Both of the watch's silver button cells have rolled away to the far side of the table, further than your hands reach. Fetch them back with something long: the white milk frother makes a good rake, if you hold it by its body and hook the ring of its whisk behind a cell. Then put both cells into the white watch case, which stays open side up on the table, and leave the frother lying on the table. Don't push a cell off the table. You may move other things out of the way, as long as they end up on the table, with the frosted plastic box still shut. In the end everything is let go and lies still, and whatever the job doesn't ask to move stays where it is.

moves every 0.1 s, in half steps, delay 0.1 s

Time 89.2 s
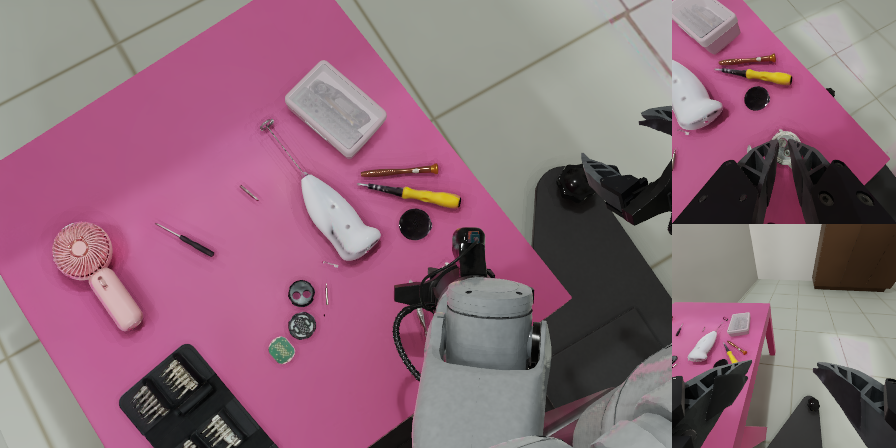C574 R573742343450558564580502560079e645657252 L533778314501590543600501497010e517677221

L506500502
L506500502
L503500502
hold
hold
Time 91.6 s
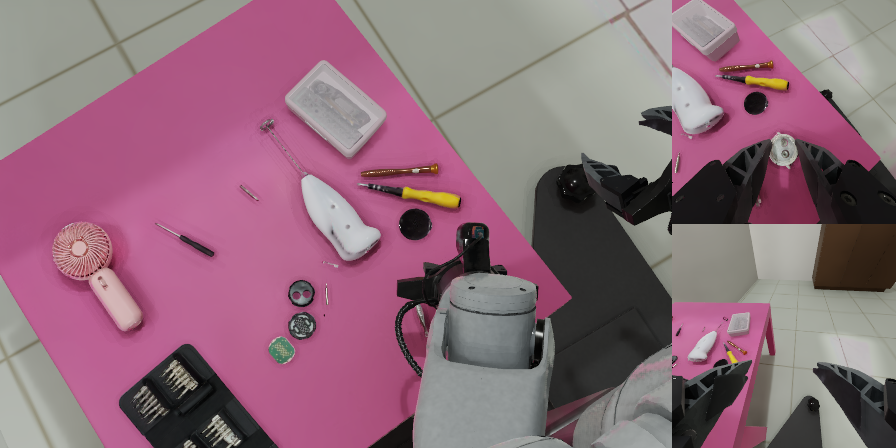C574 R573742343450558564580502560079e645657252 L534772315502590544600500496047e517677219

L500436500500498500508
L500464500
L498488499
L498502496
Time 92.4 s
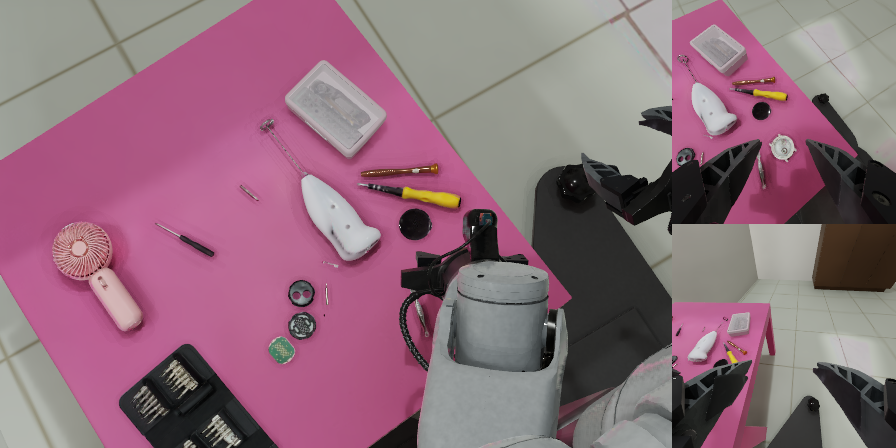C574 R573742343450558564580502560079e645657252 L534764315501590544600500497054e517676215

hold
hold
hold
hold
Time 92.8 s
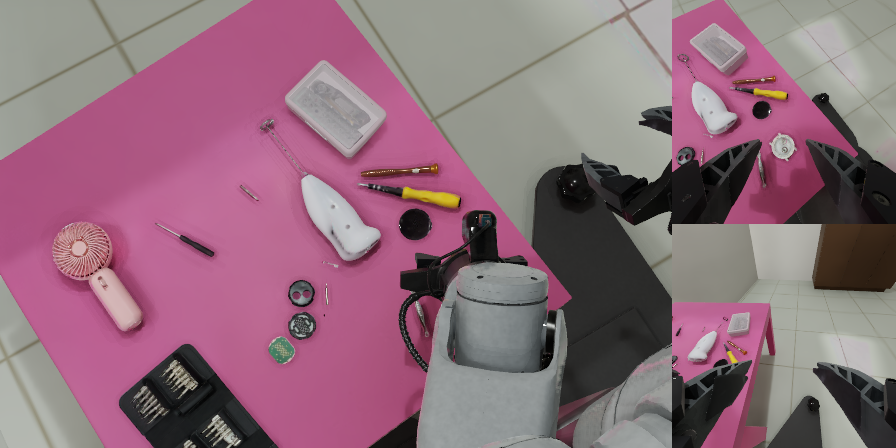C574 R573742343450558564580502560079e645657252 L534765315501590544600500497054e517675215

hold
hold
hold
hold
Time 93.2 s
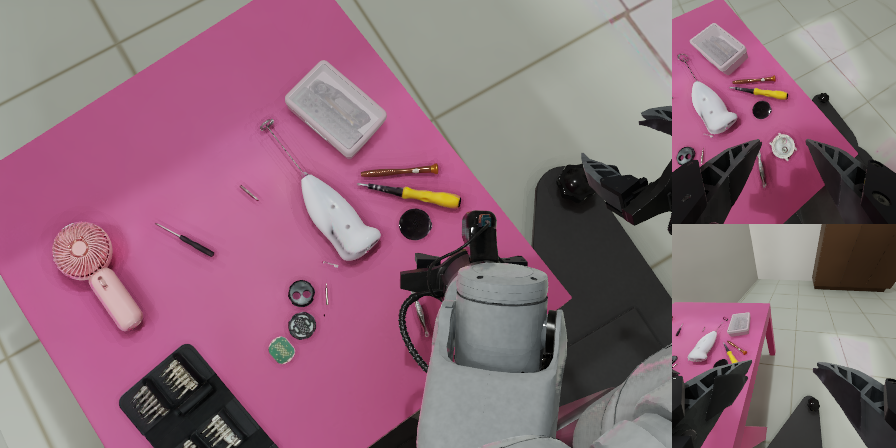C574 R573742343450558564580502560079e645657252 L534765315501590544600500497054e517675215

done
